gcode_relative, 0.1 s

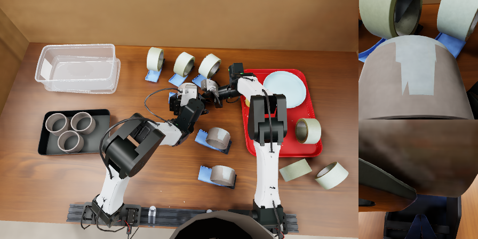R 476 -52 17, -3 86 -52, 100 5 2, 0. L 459 1 69, 90 -2 -43, -3 -100 0, 92. Camera 0 13 908, 39 2 -92, 5 -100 0

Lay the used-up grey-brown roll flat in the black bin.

T2 G91 G1 X0.0 Y0.0 Z0.0 A0.0 B0.0 C0.0 S93.0
